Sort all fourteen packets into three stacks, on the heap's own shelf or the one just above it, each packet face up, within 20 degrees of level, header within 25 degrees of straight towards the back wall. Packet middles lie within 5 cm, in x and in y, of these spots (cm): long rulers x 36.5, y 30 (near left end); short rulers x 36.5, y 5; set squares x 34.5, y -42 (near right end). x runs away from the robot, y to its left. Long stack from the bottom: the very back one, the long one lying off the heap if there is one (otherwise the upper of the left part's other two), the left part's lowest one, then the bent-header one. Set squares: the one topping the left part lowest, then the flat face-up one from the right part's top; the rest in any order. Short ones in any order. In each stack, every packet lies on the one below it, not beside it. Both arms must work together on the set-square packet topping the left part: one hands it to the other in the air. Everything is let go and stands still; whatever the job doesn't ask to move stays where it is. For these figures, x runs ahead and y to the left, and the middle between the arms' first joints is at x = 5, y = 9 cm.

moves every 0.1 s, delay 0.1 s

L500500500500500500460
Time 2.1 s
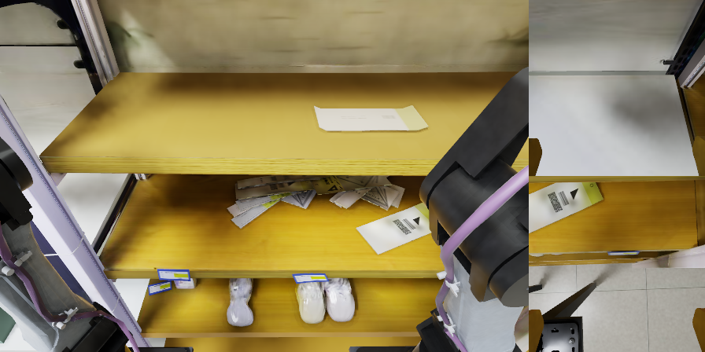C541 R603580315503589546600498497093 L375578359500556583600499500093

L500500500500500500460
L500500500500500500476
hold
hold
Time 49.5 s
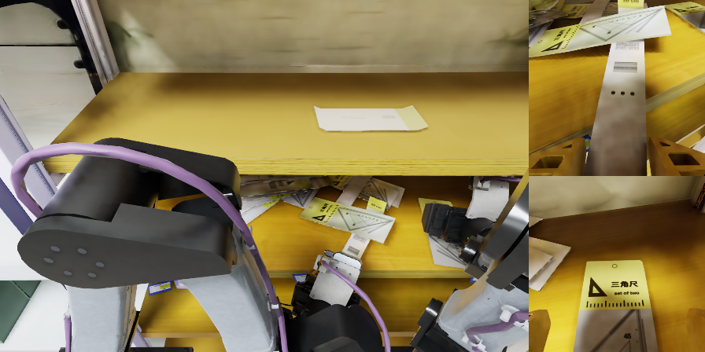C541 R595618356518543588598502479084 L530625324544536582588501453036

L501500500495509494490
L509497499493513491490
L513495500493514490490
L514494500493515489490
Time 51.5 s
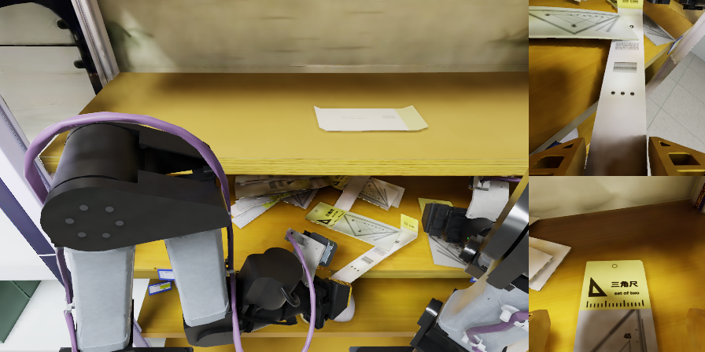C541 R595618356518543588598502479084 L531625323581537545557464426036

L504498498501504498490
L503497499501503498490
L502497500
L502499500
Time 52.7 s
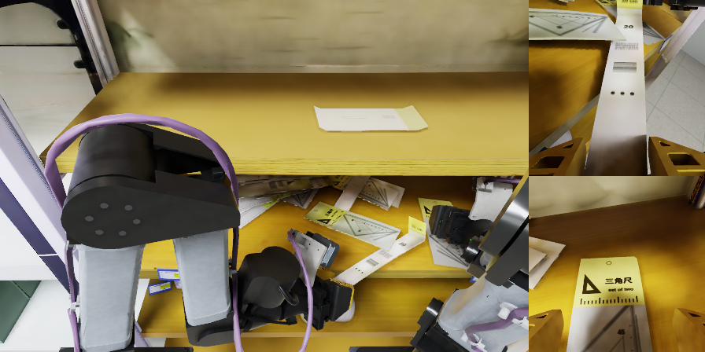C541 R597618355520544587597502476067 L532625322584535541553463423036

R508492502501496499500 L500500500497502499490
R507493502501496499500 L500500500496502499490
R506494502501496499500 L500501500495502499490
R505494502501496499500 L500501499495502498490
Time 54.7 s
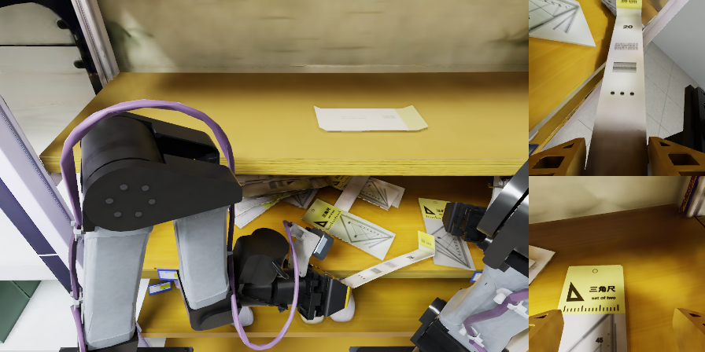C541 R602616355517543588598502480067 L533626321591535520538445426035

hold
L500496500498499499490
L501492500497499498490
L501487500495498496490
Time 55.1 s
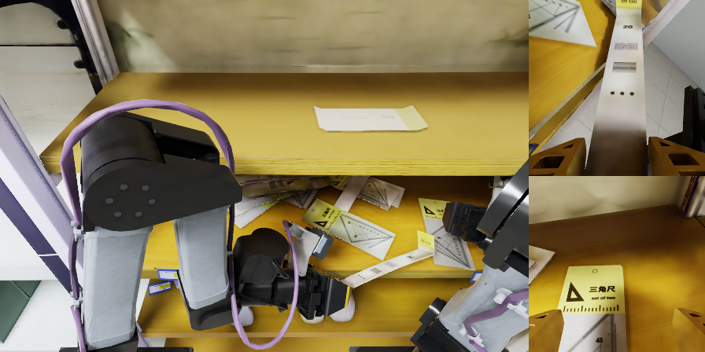C541 R602616355518543588598502479067 L533626321591535521538444427035

L501482500494497495490
L501480502491495495490
L500482503489494496490
L499487506486492496490
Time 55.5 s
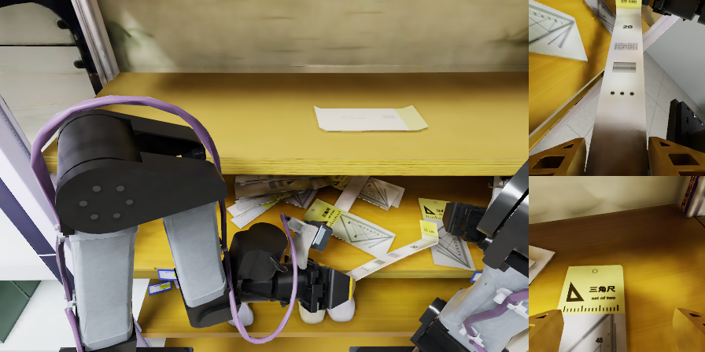C541 R602616355518543588598502479067 L534620321593530521536437431035

L499491508485490497490
R487500496501503507500 L498494513483488497490
R473500492503506514500 L498493516482486497490
R461501491504507521500 L496492519481483496490
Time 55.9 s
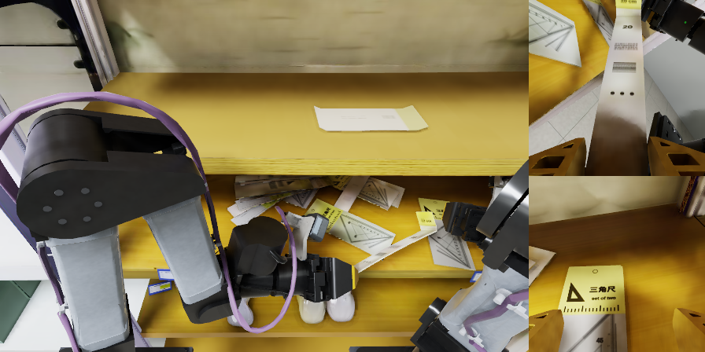C541 R601615355518543589598504479067 L534617322593529522536426444035

R453507490504508526500 L494492520480482495490
R454511492502509530500 L490491519479481495490
R456512493501510532500 L487490518478480494490
R458509494501510532500 L485487515478481493490
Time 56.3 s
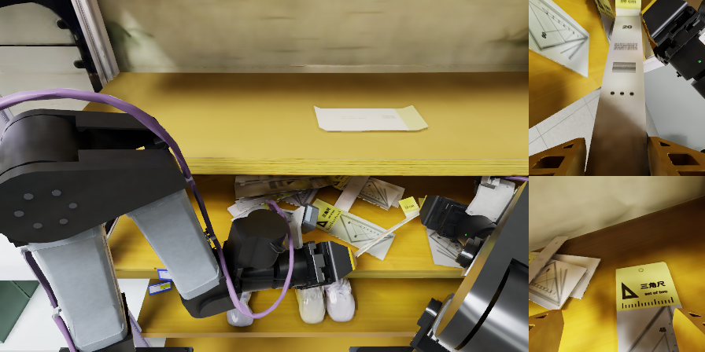C541 R587612355511538592595524479067 L533614326592528529537414465035

R460509494500511532500 L482489514477481493490
R462509493499511533500 L479492513477482493490
R464509492497511533500 L477494511477482493490
R468510491496511533500 L476496511477482493490
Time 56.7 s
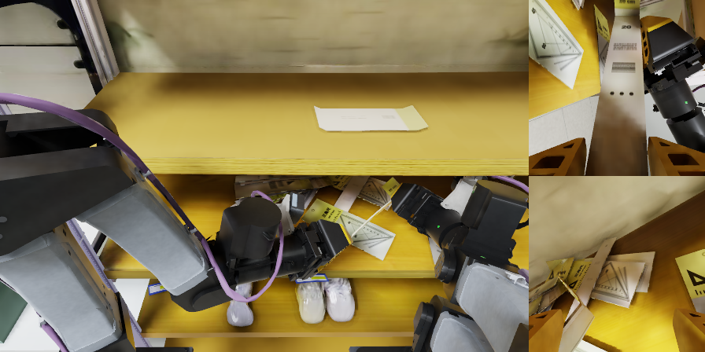C541 R571607356501534594585549482067 L531606329590523537529405488035

R470510492495511533500 L476497512477482494490
R473510493495512532500 L476497514477481494490
R475507495496512531500 L476499514477481494490
R477505497496512530500 L477504513476481494490
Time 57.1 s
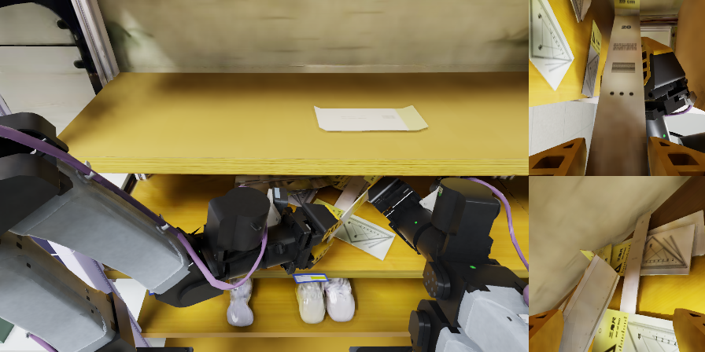C541 R556606355490533594567572481067 L527600332587520544517402511035

R479502498496513529500 L477508513476481495490
R479502498496513528500 L477515512475482496490
R479502499495513528500 L476519511474482497490
R482501499495513526500 L480518508481486499490
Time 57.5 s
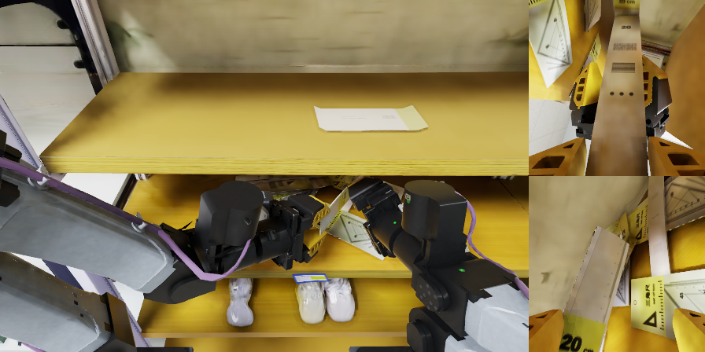C541 R545607353483536592548584476067 L523598334584522550506405532035

R485496501497514524500 L485516505488490502490
R488490503500513522500 L488513503494493503490
R496487505503512516500 L490511503497494504490
R498486505503511514500 L490509503498495503490
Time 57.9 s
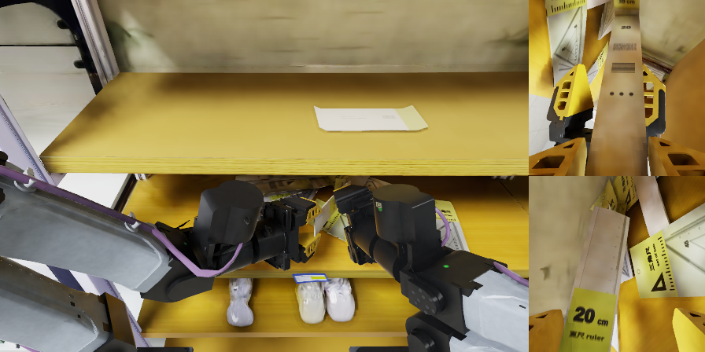C541 R536611351479543588527589463067 L521601335580528553500411546035

R497487505503510512500 L490508503499495503490
R494488504503508511500 L492507502500496503490
R495490503502507510500 L494506501500497503490
R496489503503507509500 L496505500
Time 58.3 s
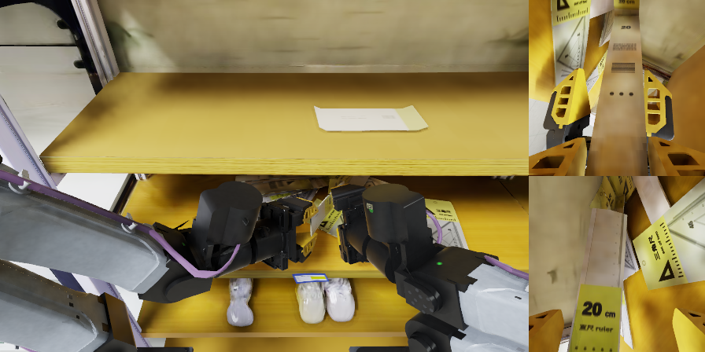C541 R533611351479543588517590460067 L519602336578529555500412547035

R495488504503507509500 L498503499
R495489504502506508500
R497490504503506507500
R500489504504506506500
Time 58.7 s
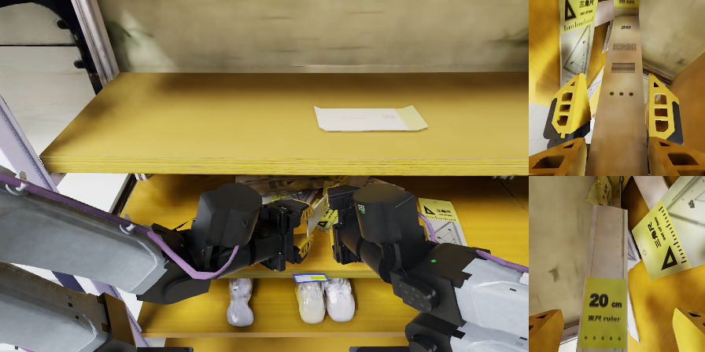C541 R531611351477544587511590458067 L518603336577531557500412547035

R502489504504506504500 L502499499
R503490504504505503500
R503490504504505502500
R503491503504504502500
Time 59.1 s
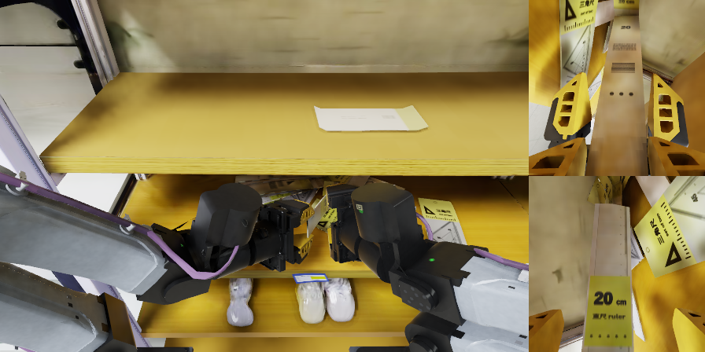C541 R530610351478543588508590458067 L518603336576531557500412548035

R503492503504504502500
R502494503503503501500
R501496501
R500498500
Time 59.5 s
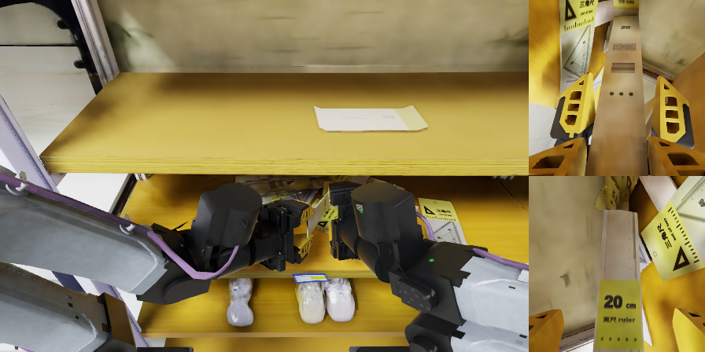C541 R531609351480540590506592460067 L518603336576531557500412548035

hold
hold
hold
R494501497499500503500
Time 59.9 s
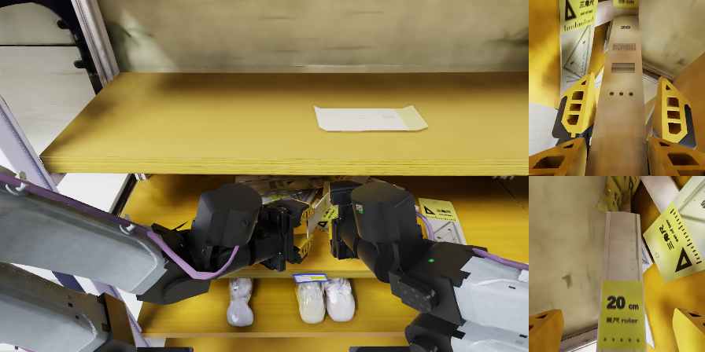C541 R531608352481540590505592461067 L518603336576531557501412547035

R490501495498500505500
R490501494498501506500
R493502498498502504500
R496504501498502502500
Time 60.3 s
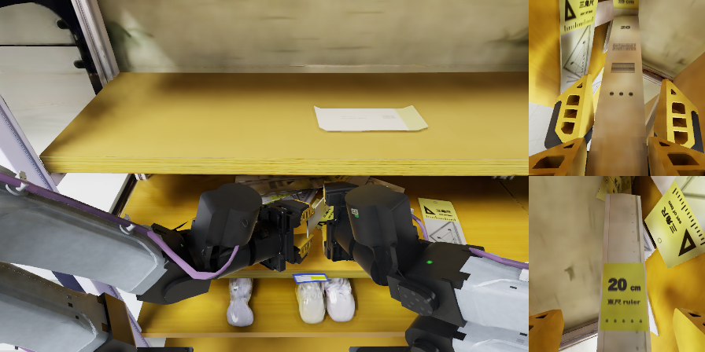C541 R528608350478539589502592461067 L518603336576531557501412547035

R497504503
R495502504
R493500504
R493500504
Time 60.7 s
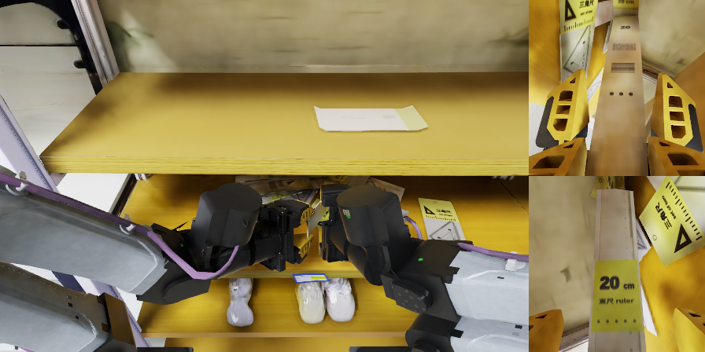C541 R526609351478541589501591459067 L518603336576531557501412547035

R496499503
R498499502
hold
hold
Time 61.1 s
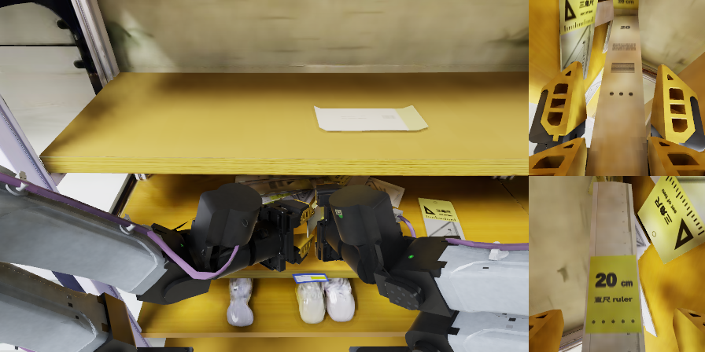C541 R525610351479541589501591458067 L518603336576531557501412547035

hold
hold
R501502500500500499460
R500501500500500499460
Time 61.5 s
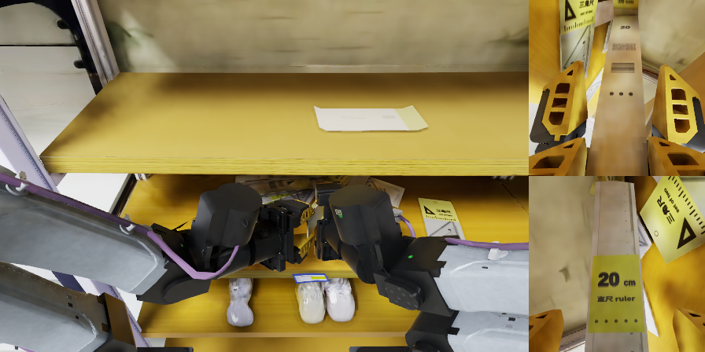C541 R525610351479541589500591459067 L518603336576531557501412547035

R500501500500500499473
R500501500500500499487
R500500500500500499487
R500500500500500500487
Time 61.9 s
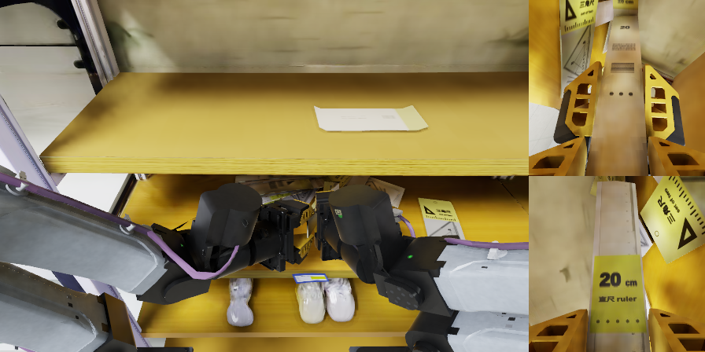C541 R525610352479540589500591459034 L518603336576531556501412547035

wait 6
L500499500500500499521
L500499500500500499521
L500500500500500500515
hold
